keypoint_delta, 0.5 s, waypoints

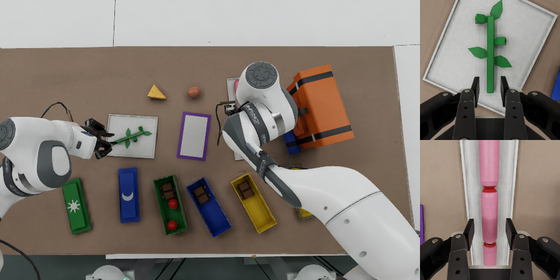R 110 822 199, 0 100 1, 100 0 8, 46. L -359 807 103, 24 97 9, 36 0 -93, 30. Camera 870, -1 99 12, 100 1 0

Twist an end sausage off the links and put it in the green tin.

R499516500496501497508500500 L500500500502500495498500504
